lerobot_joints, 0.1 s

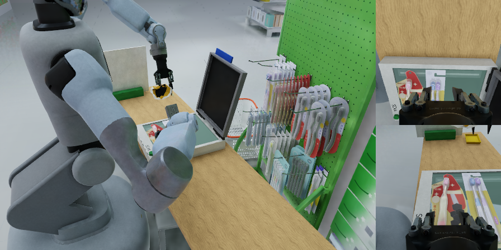R joints -24 30 -39 117 33 -22 -32, 303 8 543, 4 76 -64, 100 -5 0, 47. L joints 106 42 -46 -98 120 2 -47, 424 236 616, -2 -44 -90, 100 -4 0, 42. Camera -36 -909 1229, 38 75 -54, 89 -45 0
{"right_j1.pos": -23.9, "right_j2.pos": 30.5, "right_j3.pos": -38.9, "right_j4.pos": 117.3, "right_j5.pos": 32.7, "right_j6.pos": -21.7, "right_j7.pos": -31.8, "right_grip.pos": 46, "left_j1.pos": 106.3, "left_j2.pos": 41.8, "left_j3.pos": -46.4, "left_j4.pos": -98.3, "left_j5.pos": 119.8, "left_j6.pos": 2.2, "left_j7.pos": -46.7, "left_grip.pos": 40}

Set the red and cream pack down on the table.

{"right_j1.pos": -24.3, "right_j2.pos": 30.8, "right_j3.pos": -39.2, "right_j4.pos": 116.8, "right_j5.pos": 32.3, "right_j6.pos": -21.2, "right_j7.pos": -31.5, "right_grip.pos": 45, "left_j1.pos": 106.3, "left_j2.pos": 41.8, "left_j3.pos": -46.4, "left_j4.pos": -98.3, "left_j5.pos": 119.8, "left_j6.pos": 2.2, "left_j7.pos": -46.7, "left_grip.pos": 40}
